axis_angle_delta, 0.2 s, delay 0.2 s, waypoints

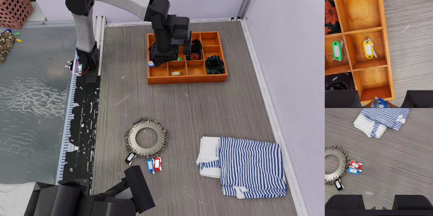R 202 -314 187, 52 19 -83, 34 -94 -1, 12. L 306 213 110, 12 -4 -99, -18 -98 2, 18. Camera 291 -361 832, 3 45 -89, 100 -7 0

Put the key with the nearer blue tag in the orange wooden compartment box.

right position: -0.1 0.0 -0.1; rotation: -0.53 -0.61 -0.58 0.1; gripper: 1.2
left position: 1.6 0.9 -3.5; rotation: 0.10 -0.18 0.98 5.7; gripper: 0.0
